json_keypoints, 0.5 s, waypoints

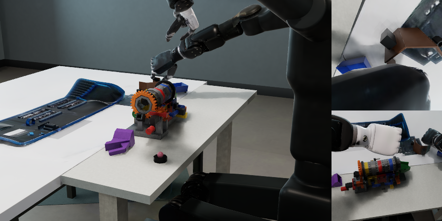R 663 -221 58, 23 -26 -94, 75 66 0, 2, tips -33 94 165, -35 124 174, -33 94 115, -52 95 113, -70 99 108. L 453 23 274, 61 -12 -78, -23 -97 -4, 54, tips 3 82 166, 5 155 179, 14 99 111, 32 102 111, 50 107 111. Camera -226 1169 466, 50 -81 -30, -85 -53 0
{"right": {"points": [634.7, -189.4, 170.3, 654.8, -227.8, 57.9, 670.9, -213.6, 58.0], "thumb": [-32.7, 93.9, 165.5], "index": [-34.6, 124.0, 174.0], "middle": [-33.2, 93.7, 115.2], "ring": [-51.9, 94.7, 112.6], "little": [-70.2, 98.7, 108.5]}, "left": {"points": [378.9, 36.8, 367.8, 444.0, -13.1, 272.8, 461.0, 58.6, 275.4], "thumb": [2.9, 81.9, 165.9], "index": [5.0, 154.6, 178.9], "middle": [13.5, 99.0, 111.3], "ring": [32.1, 102.1, 110.7], "little": [49.7, 107.2, 110.6]}}

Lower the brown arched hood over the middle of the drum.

{"right": {"points": [614.4, -197.5, 263.6, 623.4, -198.9, 143.5, 638.7, -186.3, 146.2], "thumb": [-32.7, 93.2, 165.7]}, "left": {"points": [379.0, 36.9, 367.9, 444.2, -11.8, 272.8, 460.8, 57.3, 275.4], "thumb": [2.9, 81.8, 165.9], "index": [5.0, 154.7, 178.9]}}
